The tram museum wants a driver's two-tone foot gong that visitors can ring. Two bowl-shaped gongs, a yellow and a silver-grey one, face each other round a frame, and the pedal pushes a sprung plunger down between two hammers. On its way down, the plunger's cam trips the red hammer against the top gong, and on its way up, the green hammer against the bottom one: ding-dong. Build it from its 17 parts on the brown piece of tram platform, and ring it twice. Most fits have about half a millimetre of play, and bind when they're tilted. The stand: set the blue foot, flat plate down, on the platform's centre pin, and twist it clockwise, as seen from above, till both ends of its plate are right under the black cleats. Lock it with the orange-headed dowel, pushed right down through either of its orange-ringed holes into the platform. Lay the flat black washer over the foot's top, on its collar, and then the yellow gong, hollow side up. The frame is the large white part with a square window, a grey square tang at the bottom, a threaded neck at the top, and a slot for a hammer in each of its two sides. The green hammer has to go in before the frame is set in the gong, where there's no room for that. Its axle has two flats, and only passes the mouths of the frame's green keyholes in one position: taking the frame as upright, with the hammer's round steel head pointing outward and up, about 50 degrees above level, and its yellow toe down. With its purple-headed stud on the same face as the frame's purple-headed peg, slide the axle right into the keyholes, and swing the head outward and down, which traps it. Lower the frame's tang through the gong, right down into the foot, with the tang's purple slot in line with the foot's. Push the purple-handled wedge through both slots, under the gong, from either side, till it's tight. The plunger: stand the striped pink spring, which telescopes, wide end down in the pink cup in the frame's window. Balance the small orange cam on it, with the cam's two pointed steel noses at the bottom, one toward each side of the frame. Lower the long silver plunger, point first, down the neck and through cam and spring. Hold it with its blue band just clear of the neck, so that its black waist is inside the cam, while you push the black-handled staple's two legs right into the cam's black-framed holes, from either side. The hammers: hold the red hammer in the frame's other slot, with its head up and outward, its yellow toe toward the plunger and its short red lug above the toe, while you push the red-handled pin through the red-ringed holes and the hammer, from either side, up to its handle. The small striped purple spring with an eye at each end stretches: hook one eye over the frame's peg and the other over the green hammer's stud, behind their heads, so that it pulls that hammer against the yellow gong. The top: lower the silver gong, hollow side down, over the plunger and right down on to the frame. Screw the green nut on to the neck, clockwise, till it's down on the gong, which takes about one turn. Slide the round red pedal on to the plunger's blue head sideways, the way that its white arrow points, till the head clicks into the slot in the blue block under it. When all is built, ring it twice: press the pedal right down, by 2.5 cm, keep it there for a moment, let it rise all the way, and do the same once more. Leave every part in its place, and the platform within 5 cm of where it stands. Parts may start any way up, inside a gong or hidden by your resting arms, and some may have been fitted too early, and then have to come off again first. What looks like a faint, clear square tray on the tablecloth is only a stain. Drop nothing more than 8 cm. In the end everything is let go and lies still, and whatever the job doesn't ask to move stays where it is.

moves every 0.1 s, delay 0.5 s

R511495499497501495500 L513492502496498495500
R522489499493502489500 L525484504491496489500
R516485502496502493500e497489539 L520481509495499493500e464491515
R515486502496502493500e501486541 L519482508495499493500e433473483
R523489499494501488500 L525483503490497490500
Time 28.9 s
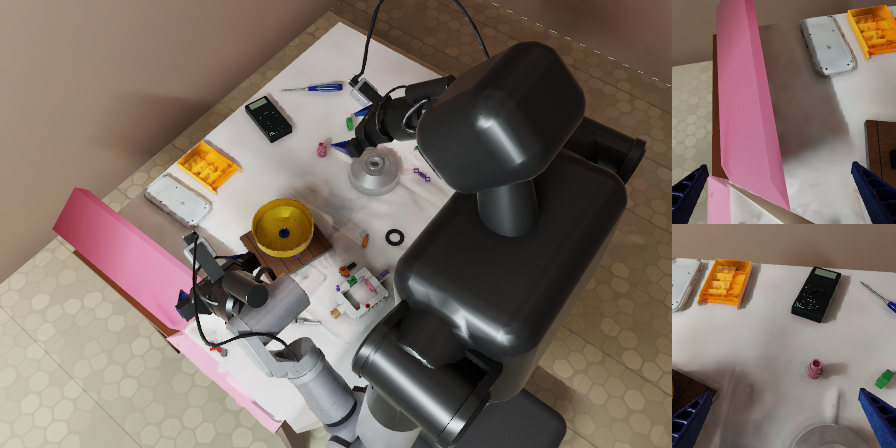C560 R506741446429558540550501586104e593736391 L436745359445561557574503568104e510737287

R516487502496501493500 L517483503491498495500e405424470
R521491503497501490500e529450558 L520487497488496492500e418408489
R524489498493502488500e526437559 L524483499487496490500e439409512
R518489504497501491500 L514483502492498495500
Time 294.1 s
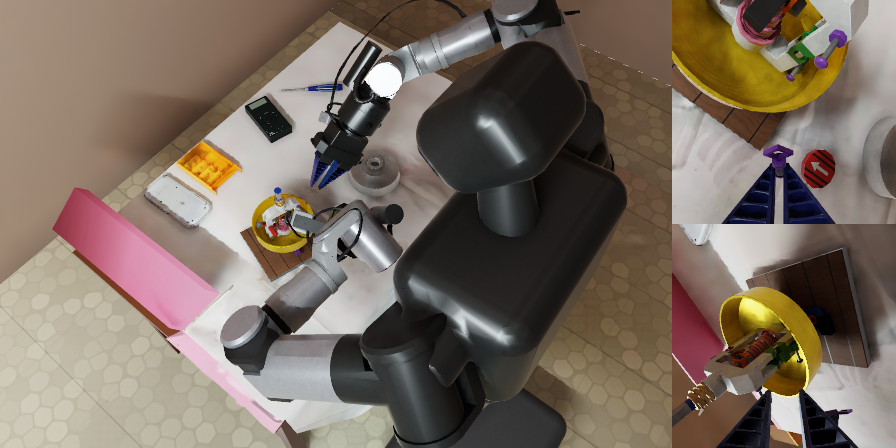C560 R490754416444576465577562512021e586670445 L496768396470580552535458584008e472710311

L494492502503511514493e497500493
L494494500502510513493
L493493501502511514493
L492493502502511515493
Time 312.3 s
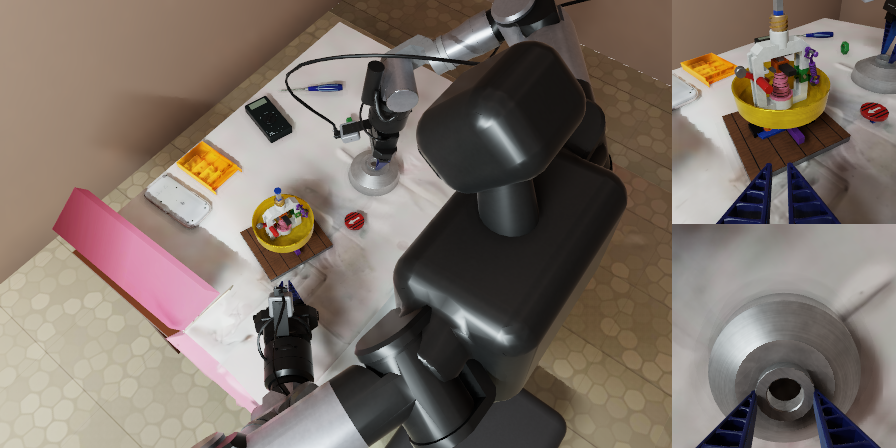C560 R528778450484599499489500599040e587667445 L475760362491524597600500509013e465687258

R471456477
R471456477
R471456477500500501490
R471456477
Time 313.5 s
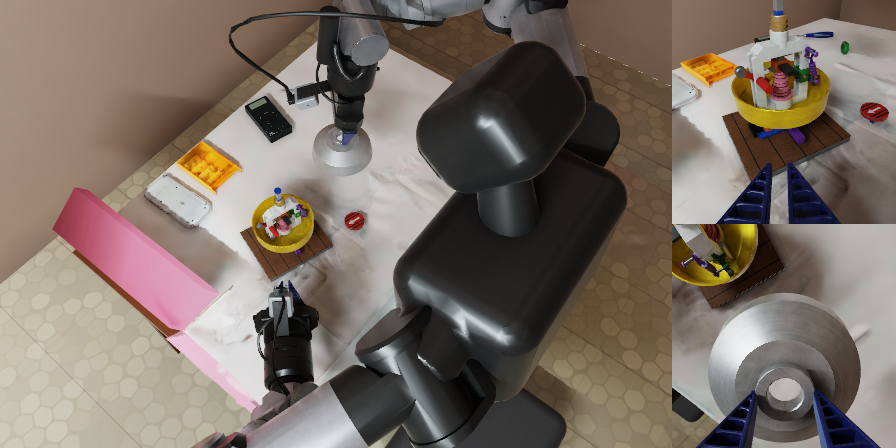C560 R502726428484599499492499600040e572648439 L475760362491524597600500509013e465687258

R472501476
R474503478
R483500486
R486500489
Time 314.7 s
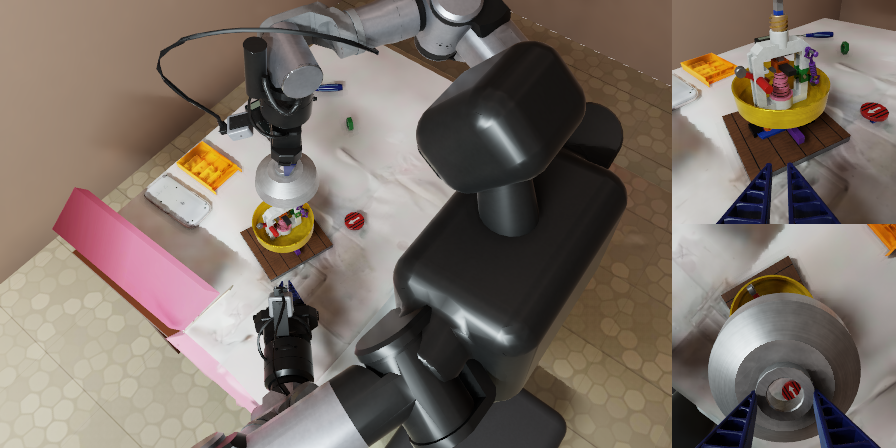C560 R475722406483599499492499600040e545648423 L475760362491524597600500509013e465687258

R494499494
R494499495e495506497
R496498497e497506498
R499499497
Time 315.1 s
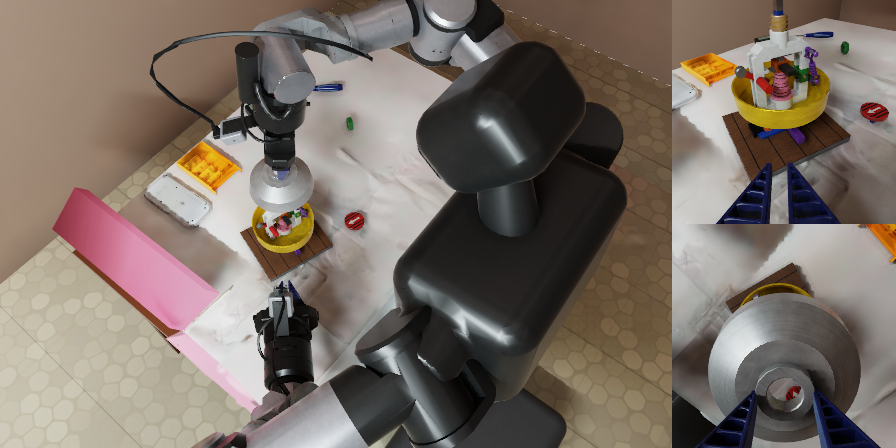C560 R473723404483599499492499600040e543649421 L475760362491524597600500509013e465687258

R499500498
R499500498
R499500498
R499499498
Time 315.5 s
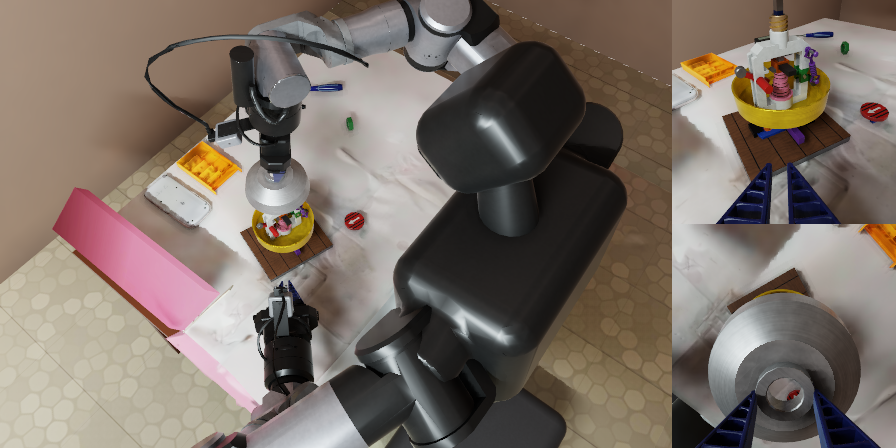C560 R471722403483599500491499600040e541650419 L475760362491524597600500509013e465687258

R499499498
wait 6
R500508500
R500515500
R501520500
R501520500
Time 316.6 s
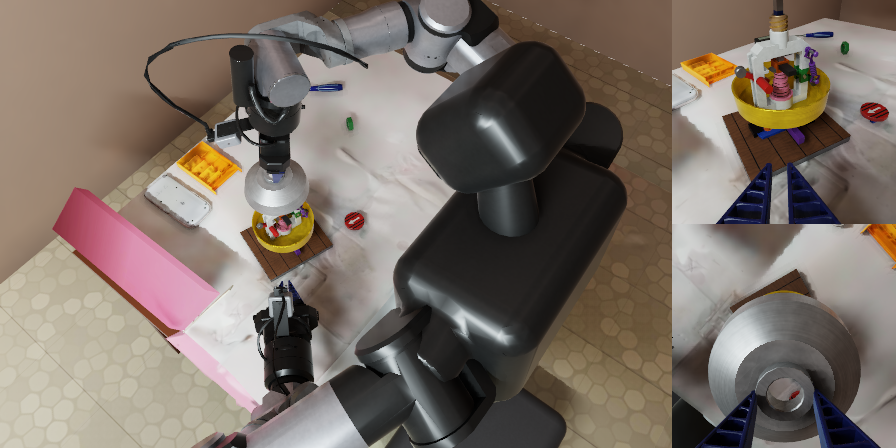C560 R471722402483598499491499600040e541651420 L475760362491524597600500509013e465687258

R501519500501501500490
R501519500
R501518500
R501515500
R501512500
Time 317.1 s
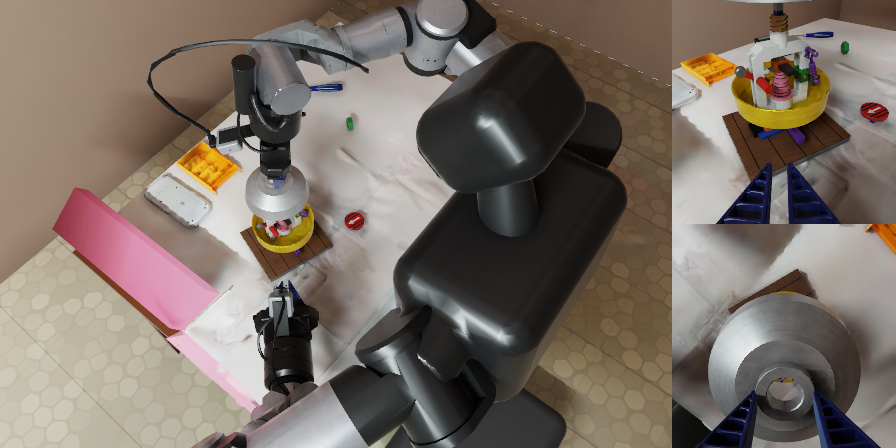C560 R471729402482598499492500600040e541653420 L475760362491524597600500509013e465687258

R501507500
R501506501
R500506500
R500508500
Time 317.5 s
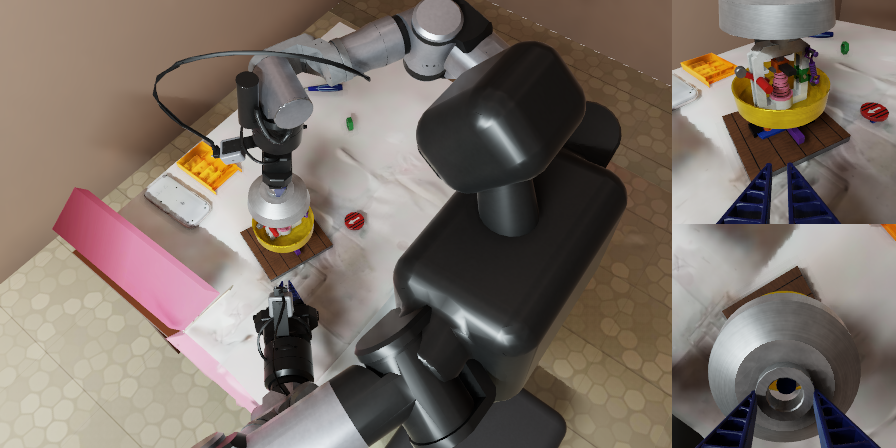C560 R471735402482598500493499600040e541656421 L475760362491524597600500509013e465687258

R500508500
R501507501
R501506501
R500504501
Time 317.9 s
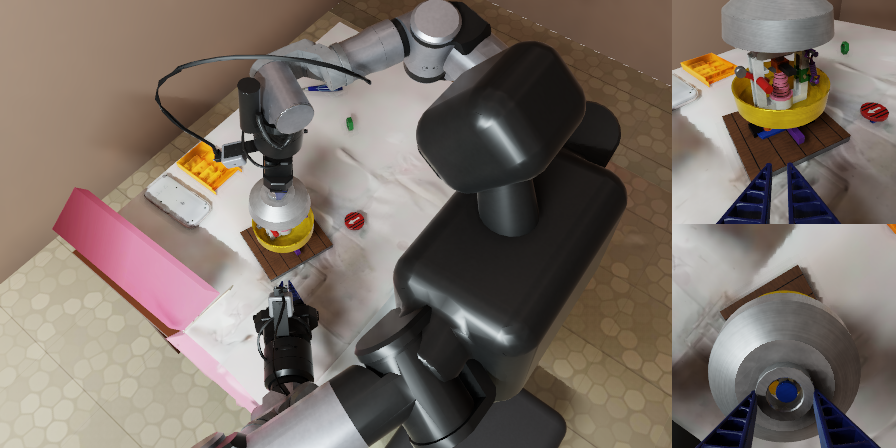C560 R471738402482598500493499600040e541658421 L475760362491524597600500509013e465687258

R500502501
hold
hold
hold
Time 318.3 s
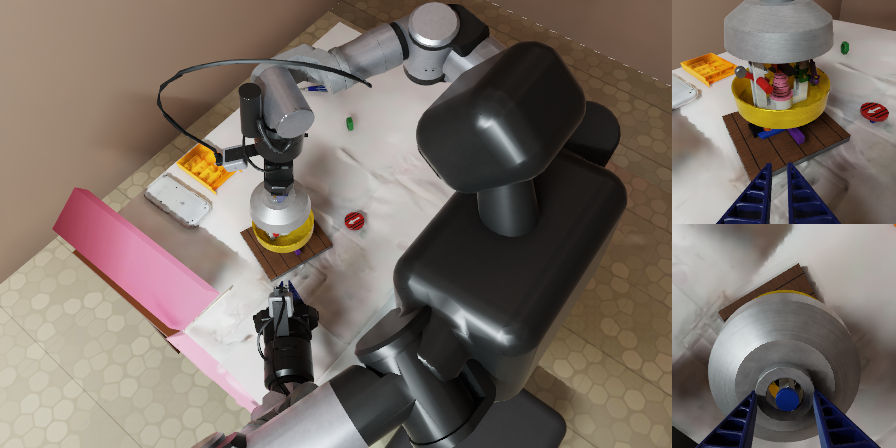C560 R472740402482598500493499600040e540659421 L475760362491524597600500509013e465687258

hold
R500503501
R500505501499500500490
R501505501
R500504501
R500504500
R500505500
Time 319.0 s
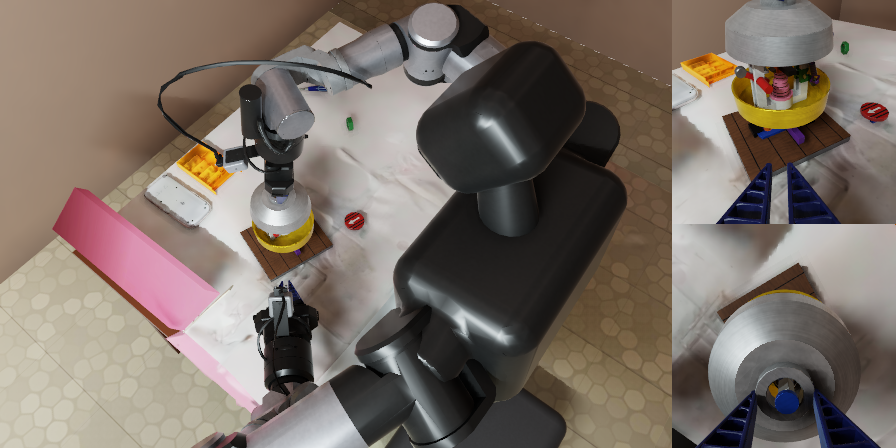C560 R471741403482598500493499600040e540659421 L475760362491524597600500509013e465687258

R500505500
R500506500
R500506500
R500506500
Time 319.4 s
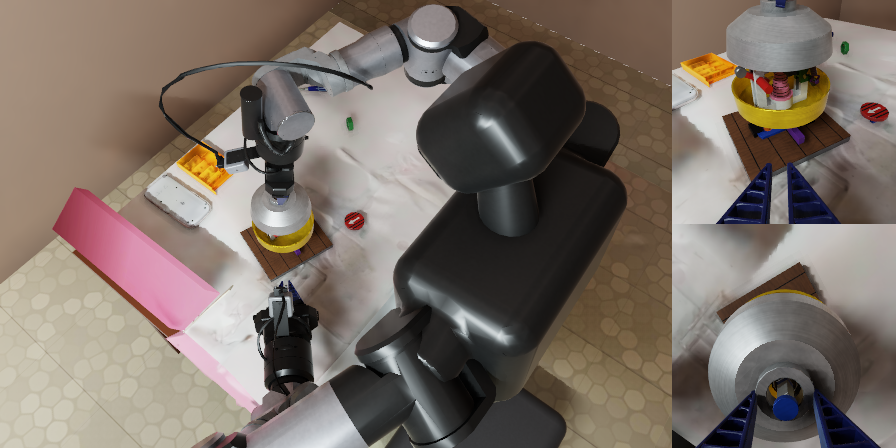C560 R471743403482598499493500600040e541660421 L475760362491524597600500509013e465687258

R500506500
R500505501
R500504500
R500503500
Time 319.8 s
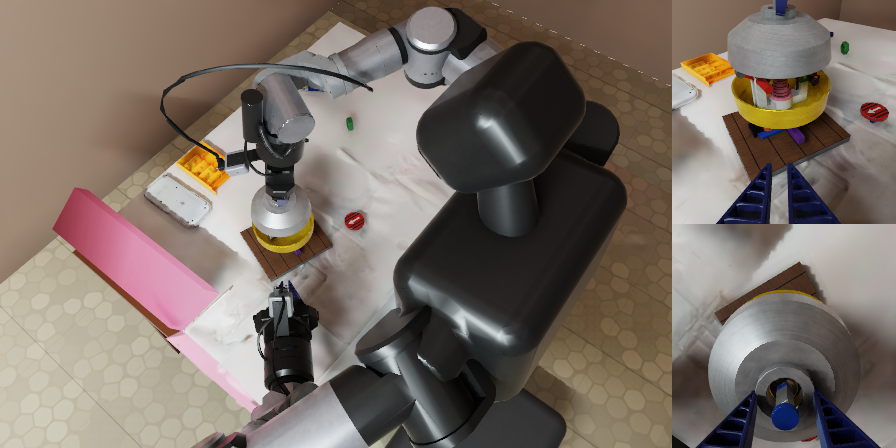C560 R472745403482598499493500600040e540661421 L475760362491524597600500509013e465687258

R500505500
R500506500
R501506500
R500506500
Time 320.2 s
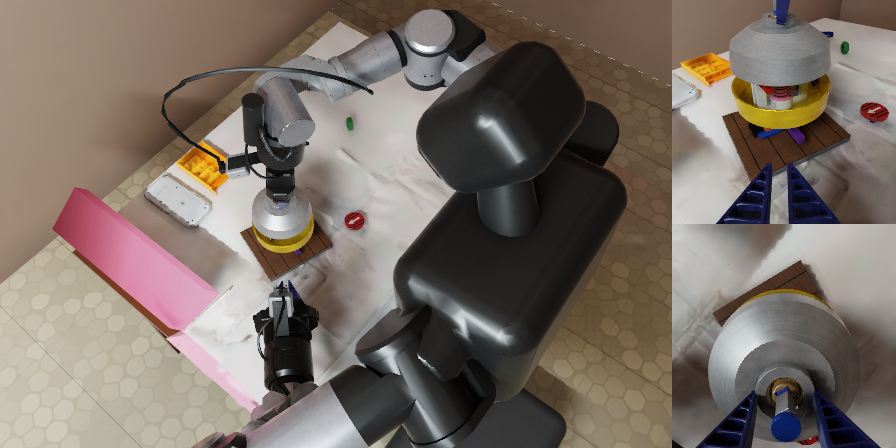C560 R471747403482598499493500600040e540662421 L475760362491524597600500509013e465687258

R500506500
R500504500
hold
hold
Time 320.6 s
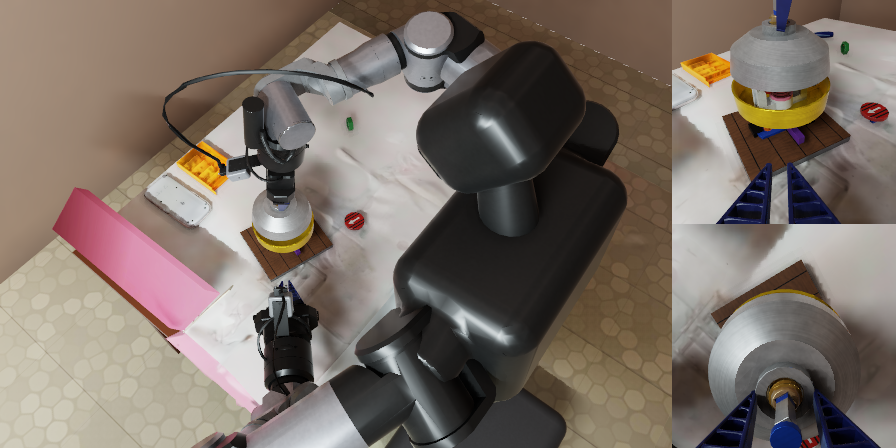C560 R472749403482598499493500600040e540663421 L475760362491524597600500509013e465687258

hold
R501501501500500500514
R501500500500500500514
R501500500500500499512
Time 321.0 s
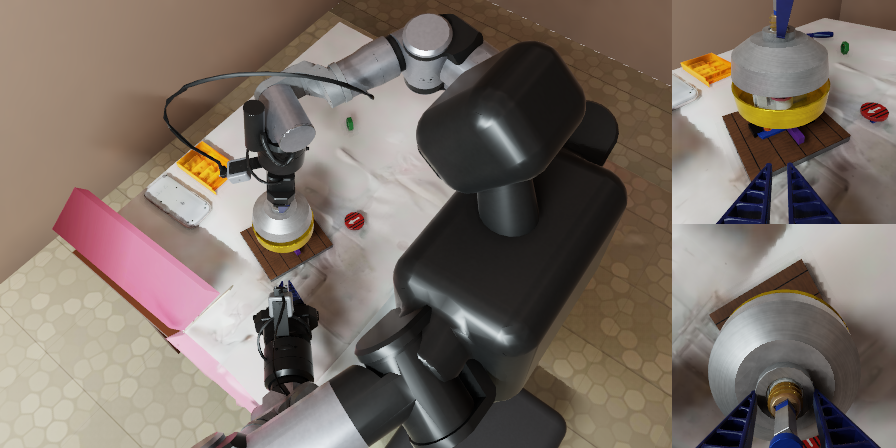C560 R471750402482598499493500600040e540664421 L475760362491524597600500509013e465687258

hold
hold
hold
hold
R503486501 L502498504498496494534
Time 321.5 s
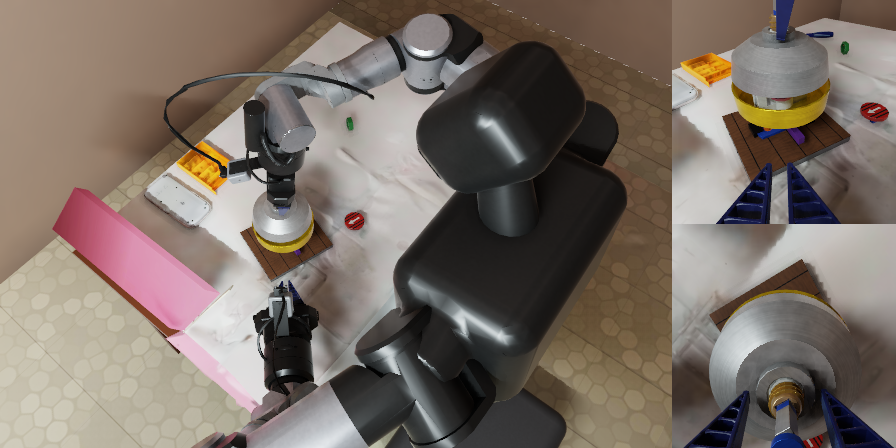C560 R471750403483598499493500600053e540664421 L475760362491524597600500509013e465687258

R505472501 L505496508496491488534
R504463502 L508493510497491488522
R505463501 L508494508498493489505
R504465501 L506495507498493490500
